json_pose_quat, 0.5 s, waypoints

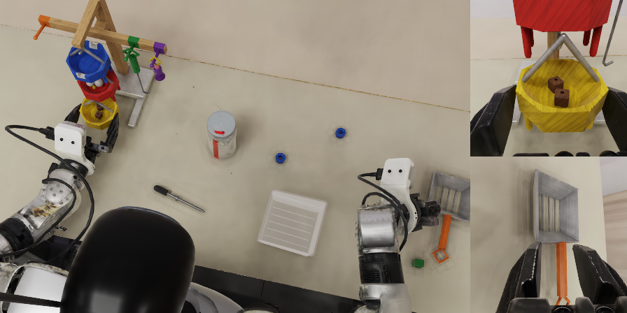R 305 -377 53, 47 -64 -61, -5 -71 70, 26. L 338 229 60, 99 -1 -13, -2 -100 -2, 64. Camera -22 -115 992, 34 8 -94, 24 -97 0
{"right": {"position": [0.305, -0.377, 0.053], "rotation": [0.376, 0.894, 0.068, 0.232], "gripper": 0.026}, "left": {"position": [0.338, 0.229, 0.060], "rotation": [0.001, -0.752, 0.012, -0.659], "gripper": 0.064}}

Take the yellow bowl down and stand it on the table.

{"left": {"position": [0.300, 0.158, 0.066], "rotation": [-0.032, -0.751, 0.052, -0.657], "gripper": 0.023}}
